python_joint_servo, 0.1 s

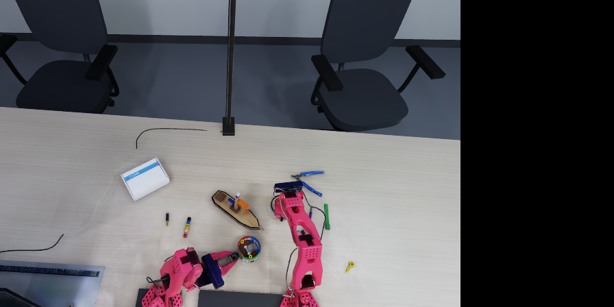R joints -11 30 -15 75 75, 240 -144 26, 0 -2 -100, -12 -99 2, 7. L joints 61 25 80 -80 92, 110 6 18, 45 -78 -43, -87 -50 0, 19. Camera -105 24 878, 57 0 -82, 4 -100 3
right.servo_j([-0.197, 0.527, -0.268, 1.316, 1.305])
right.gripper.move(0.007)
left.servo_j([1.069, 0.438, 1.397, -1.395, 1.614])
left.gripper.move(0.019)

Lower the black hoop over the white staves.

right.servo_j([-0.226, 0.340, -0.163, 1.368, 1.343])
right.gripper.move(0.000)
left.gripper.move(0.000)
